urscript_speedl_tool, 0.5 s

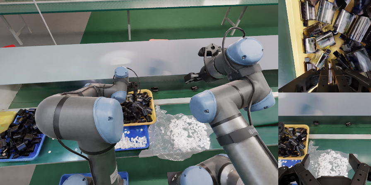R 265 495 478, -5 87 49, 100 1 9, 87. L -111 842 634, -3 99 14, 8 14 -99, 9. Camera 908, 0 77 64, 100 1 0

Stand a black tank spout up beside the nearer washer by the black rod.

speedl(in_tool([0.000, 0.000, 0.000, 0.00, 0.00, 0.00]), a=5) # right
rq_move(0) # right
speedl(in_tool([0.000, -0.002, 0.005, 0.00, 0.00, 0.00]), a=5) # left
rq_move(229) # left
